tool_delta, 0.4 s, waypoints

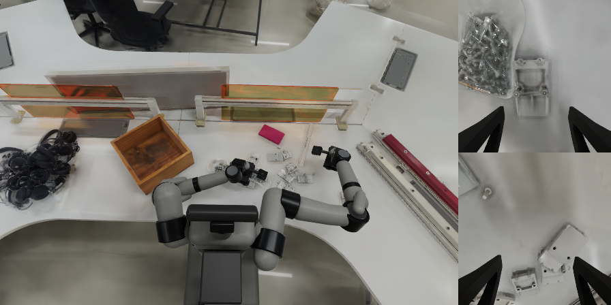R 541 1129 566, 13 98 14, 39 -18 90, 66. L 114 1155 481, 22 97 -8, -35 0 -94, 60. Camera 1229, 2 88 48, 100 -2 0

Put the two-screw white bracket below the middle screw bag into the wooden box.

R451542533499498546495 L498499500499500498499
